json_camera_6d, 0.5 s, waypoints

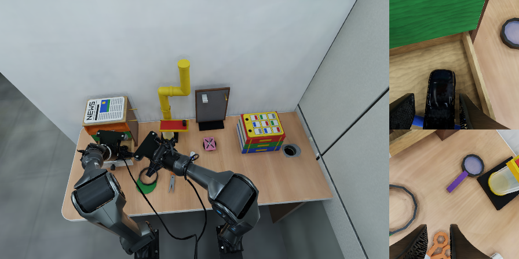R -139 109 878, -23 12 97, 56 -80 23, 23. L -318 96 960, 9 6 99, 99 10 -10, 44. Camera 916, -2 -55 -83
{"right": {"position": [-0.139, 0.109, 0.878], "rotation": [-0.798, -0.593, -0.112, 0.560, -0.796, 0.230], "gripper": 0.023}, "left": {"position": [-0.318, 0.096, 0.960], "rotation": [0.103, -0.993, 0.054, 0.991, 0.098, -0.095], "gripper": 0.044}}

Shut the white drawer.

{"right": {"position": [-0.139, 0.108, 0.878], "rotation": [-0.797, -0.593, -0.112, 0.560, -0.796, 0.230], "gripper": 0.023}, "left": {"position": [-0.315, 0.092, 0.952], "rotation": [0.111, -0.992, 0.054, 0.989, 0.105, -0.101], "gripper": 0.044}}
